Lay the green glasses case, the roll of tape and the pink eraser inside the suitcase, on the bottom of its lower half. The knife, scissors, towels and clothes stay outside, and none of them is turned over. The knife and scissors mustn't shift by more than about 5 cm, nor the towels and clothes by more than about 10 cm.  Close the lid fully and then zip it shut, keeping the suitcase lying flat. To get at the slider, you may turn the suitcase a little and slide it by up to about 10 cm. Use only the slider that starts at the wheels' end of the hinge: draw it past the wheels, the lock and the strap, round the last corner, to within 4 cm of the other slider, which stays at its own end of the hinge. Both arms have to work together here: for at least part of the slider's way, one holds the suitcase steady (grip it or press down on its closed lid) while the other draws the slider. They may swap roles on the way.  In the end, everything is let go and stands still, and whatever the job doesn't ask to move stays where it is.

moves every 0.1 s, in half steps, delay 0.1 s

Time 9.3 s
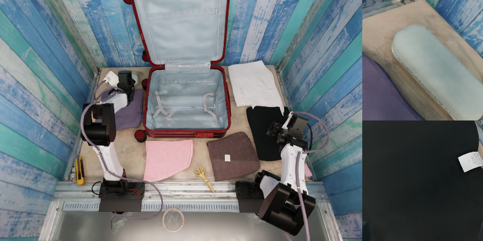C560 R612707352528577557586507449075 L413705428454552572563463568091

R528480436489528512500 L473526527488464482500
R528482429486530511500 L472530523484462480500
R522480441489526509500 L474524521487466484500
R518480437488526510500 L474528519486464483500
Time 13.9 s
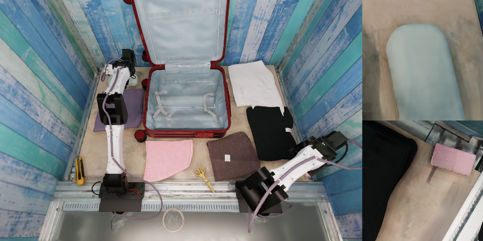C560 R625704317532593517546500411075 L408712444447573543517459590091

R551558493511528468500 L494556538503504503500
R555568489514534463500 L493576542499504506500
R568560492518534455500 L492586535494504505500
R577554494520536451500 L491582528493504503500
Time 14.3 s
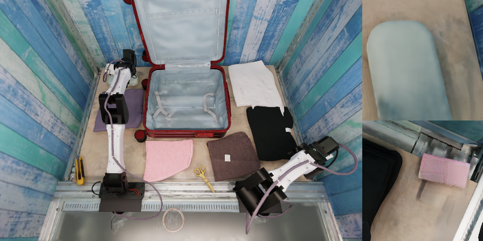C560 R630714315543589515537497407075 L408716449447571546517455588091

R580550494519534454500 L490570523493504503500
R576542498519530457500 L489560519494504505500
R564522500516522466500 L490550513494504505500
R547522501513516474500 L489550506488510510500
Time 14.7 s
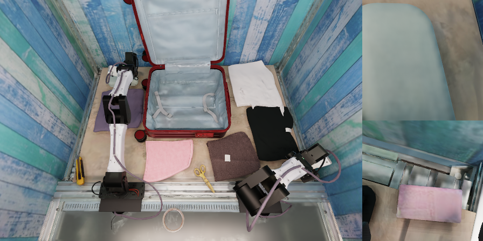C560 R637724314559580513525497403075 L408722453447570547518455588091

R534518501512512480500 L489548506483516514500
R523522500509508485500 L491544508484516515500
R515526496507508489500 L491544505483516514500
R512524496505506491500 L493544503483516514500
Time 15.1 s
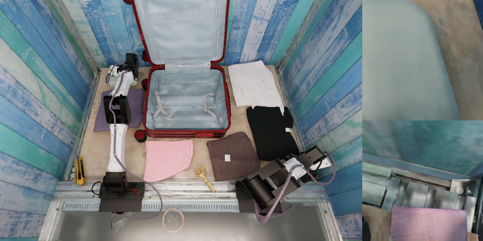C560 R642728315564576513522498402075 L408724454446570547525460588091

R508522494505506491500 L493540503484514513500
R505522493505506493500 L494540505486514511500
R505522493505506493500 L494540505486512511500
R502518493503506495500 L494540505488510510500
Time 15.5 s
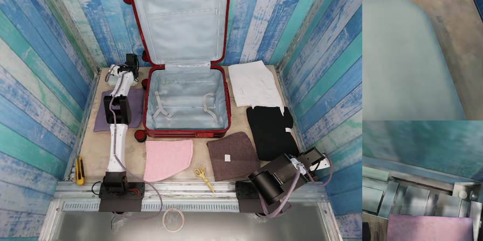C560 R643731316565575513521499402075 L408725454446570547532465588091

R499512493503506495500 L494542505483514514500
R498506491503506495500 L497546503477520516500
R495508491503506497500 L497546500478518515500
R494510489 L498546494480512511500
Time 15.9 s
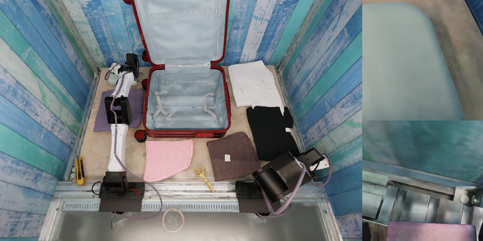C560 R644731316566574514521499402075 L408725456446568549538468587091

R494512489 L497544490482508507500
R494510489 L497544490485506504500
R498506494 L497544490485504504500
L497544490485504504500
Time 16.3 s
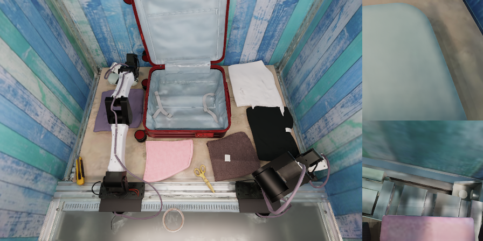C560 R643733315566574513520500402075 L408726457446568549542471586091

L497542490487502503500
L497532490488502502500
L498514491493500501500
R496502498 L498514491493500501500
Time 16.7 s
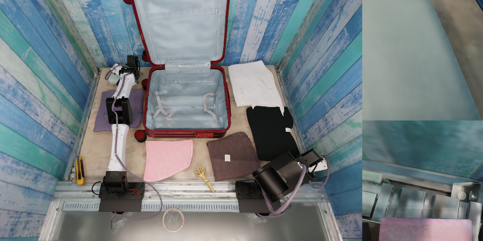C560 R643733315567573513519500402075 L408729457446569548543474586091

L498514491
L498512491
L498512491
L499512493
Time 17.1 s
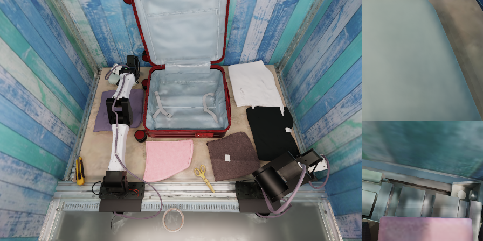C560 R643733315567573513519500402075 L408729457446569548543474586091

L498512494
L498512494
L498510494
L498510494
L498510494
L498510494
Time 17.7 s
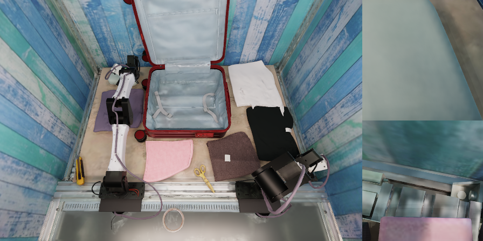C560 R643733315567573513519500402075 L408729457446569548543475586091

L498510494
L498510494
L499510496
L499510496
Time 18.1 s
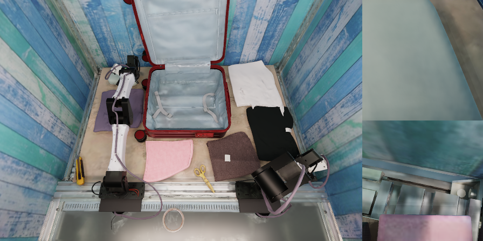C560 R643733315567573513519500402075 L408729456446569548543475587091

L499508496
L499508496
L499508496
R501500502500500500471 L499508496497500500469
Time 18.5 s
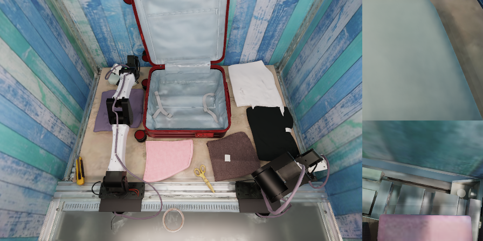C560 R643733315567573513519500402075 L408729456445569547543475587091

R501500502500500500471 L499508496497500500469
R501500502500500500485 L501510494497500500476
R501500502500500500488 L502510496497502500477
R501500502500500500488 L502510496497502500477
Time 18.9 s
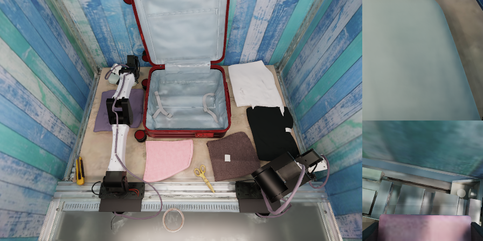C560 R643733315567573513519500402058 L407729456445569547543475587084

R501500502500500500488 L502510496497502500477
R500472500 L500486490
R502446499 L497460484
R495418522502492499490 L498424476496504498490
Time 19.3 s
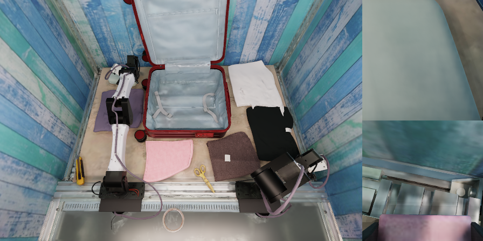C560 R642732314566574513519500402058 L407729456445569547543475587083

R492400545504484499490 L501390469496506498490
R479416563504476502490 L519372467497516497490
R462442571505472506490 L539354471503524495490
R469472548503482507490 L539356494515520493490
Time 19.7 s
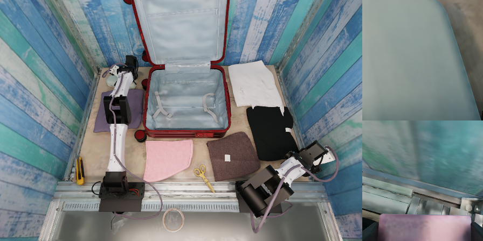C560 R642718321567571520527502404058 L406728448445575538546489588082

R483482524502492506490 L534360524528514493490
R486466537506490501490 L541346529531518493490
R493460539507490497490 L539350533535514492490
R500458536508492494490 L534348536538512493490
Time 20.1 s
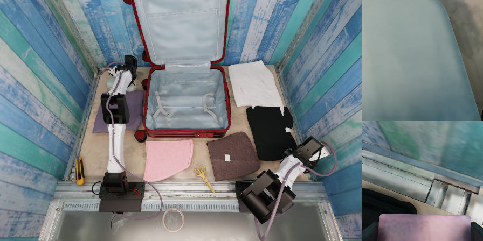C560 R637719325562575524534502406058 L408727442449579534551496586081

R508464517508498494490 L530354540542508495490
R508468514506500495490 L529358546543506496490
R510466515508498494490 L527356550545504495490
R510466515508498494490 L527356553547504495490
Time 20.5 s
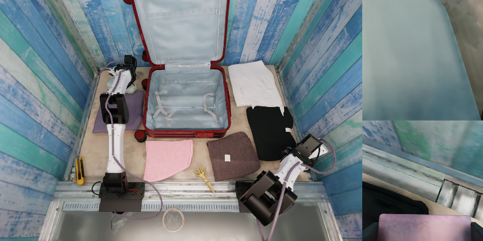C560 R636718327561575525536502407058 L408726440450581532553499585081

R508470514508498494490 L526358551547504495490
R505482509 L520364551546502496490
R498492510 L513388541539502497490
R482484532503488500490 L521412514523510497490
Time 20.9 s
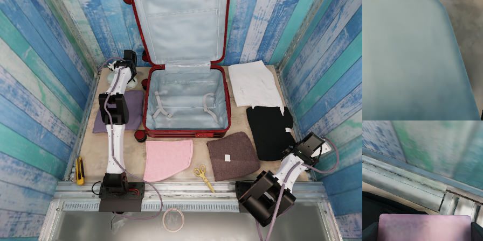C560 R637714328563572528536504407058 L412714444452577542555489583081

R469472553504480502490 L534432491510518497490
R462460564506476501490 L547440472502526496490
R473472543503484500490 L540450483503522497490
R468478536501486502490 L543450481506524498490
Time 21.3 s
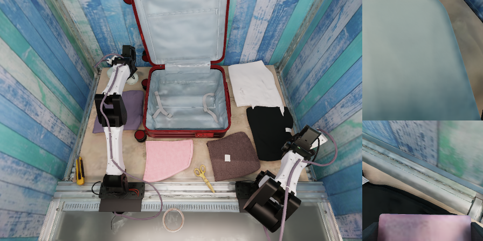C560 R632709337560571538547507412058 L417704441457577547561485578081

R462478539500486503490 L545454476504526499490
R452468552501480502490 L551456464502528499490
R468474536501488502490 L542458482506524498490
R467480532498490501490 L547458482507524497490
